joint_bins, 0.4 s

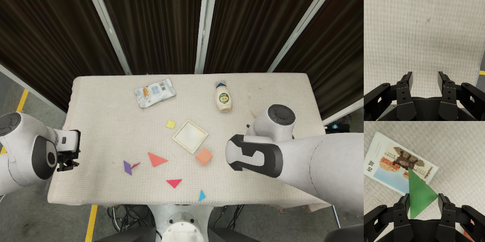R joints 5 7 -7 -154 2 160 84, 411 -264 65, 0 0 -100, -74 68 0, 46. L joints 12 -5 11 -158 2 153 59, 361 400 111, 0 0 -100, -99 -11 0, 42. Camera 183 -17 866, 40 2 -92, 1 -100 -1

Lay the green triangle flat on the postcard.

115 141 126 132 134 137 103 16 128 128 128 128 128 128 128 126
